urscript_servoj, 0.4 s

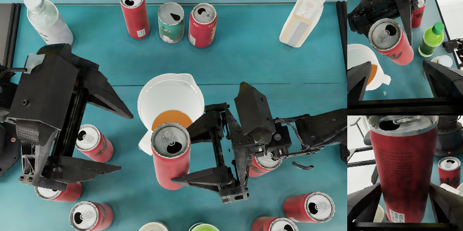R joints 10 -8 39 -1 -20 15, -80 7 261, -16 97 -20, 97 11 -23, 55. L joints -10 -23 12 -1 50 1, -72 79 378, -15 -75 -64, -98 18 1, 64. Camera -165 6 807, 28 1 -96, 0 -100 -1
servoj([0.1798, -0.1327, 0.6805, -0.0174, -0.3424, 0.2669]) # right
rq_move(37) # right
servoj([-0.1829, -0.3957, 0.2108, -0.0099, 0.8776, 0.0112]) # left
rq_move(4) # left

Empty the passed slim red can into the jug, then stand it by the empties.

servoj([0.1465, -0.1078, 0.6707, -0.0271, -0.3495, 0.5839]) # right
rq_move(85) # right
servoj([-0.1825, -0.5487, 0.3850, -0.0108, 0.6778, 0.0094]) # left
rq_move(0) # left
